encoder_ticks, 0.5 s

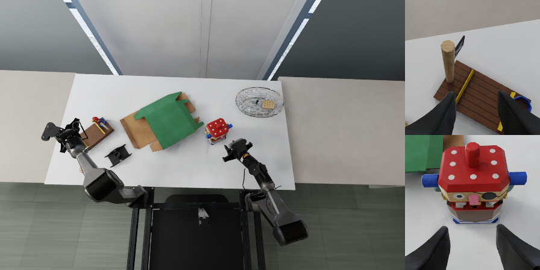R joints 19 62 -28 46 18 -52, 268 -164 173, 64 41 -65, 52 -85 -2, 45. L joints 42 92 -73 17 39 -45, 275 634 231, 29 58 -76, 95 -28 15, 42. Camera 0 0 1108, 32 -2 -95, 3 -100 3
2266,2752,1730,2573,2249,1453,45,2530,3096,1214,2245,2497,1537,42

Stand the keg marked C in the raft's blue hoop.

2266,2752,1730,2573,2249,1453,45,2475,3189,1099,2470,2644,1271,42
